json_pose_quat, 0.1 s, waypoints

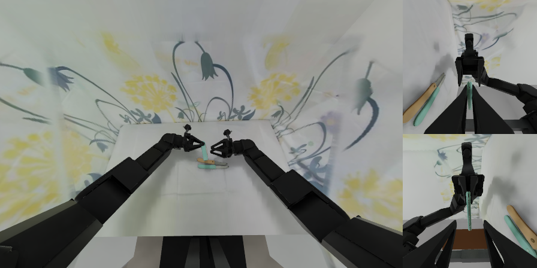R 428 -38 122, -9 100 -2, -1 -2 -100, 51. L 456 15 123, -10 -99 -1, -2 -1 100, 8. Base. Camera 223 23 641, 49 -1 -87, 0 -100 1
{"right": {"position": [0.428, -0.038, 0.122], "rotation": [0.699, -0.714, -0.028, 0.034], "gripper": 0.051}, "left": {"position": [0.456, 0.015, 0.123], "rotation": [0.704, 0.709, -0.041, -0.031], "gripper": 0.008}, "base": [0.000, 0.000, 0.000]}

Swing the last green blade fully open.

{"right": {"position": [0.429, -0.036, 0.123], "rotation": [0.697, -0.715, -0.030, 0.033], "gripper": 0.052}, "left": {"position": [0.456, 0.015, 0.124], "rotation": [0.703, 0.709, -0.043, -0.031], "gripper": 0.000}, "base": [0.000, 0.000, 0.001]}
